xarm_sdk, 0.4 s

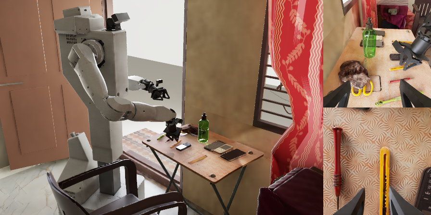R 490 24 28, 7 37 -93, 98 -20 -1, 31. L 347 233 229, 87 -42 -27, -43 -90 1, 62. Camera 1027 -1642 889, -33 88 -34, 94 35 0
right.set_servo_cartesian([490.4, 24.5, 28.4, -179.6, -21.9, 78.1])
right.set_gripper_position(291)
left.set_servo_cartesian([347.1, 233.5, 228.8, 177.5, -74.3, -23.3])
left.set_gripper_position(585)

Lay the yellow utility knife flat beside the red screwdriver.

right.set_servo_cartesian([487.5, -2.6, 84.0, -180.1, -22.2, 78.0])
right.set_gripper_position(299)
left.set_servo_cartesian([347.1, 233.4, 228.9, 177.5, -74.4, -23.3])
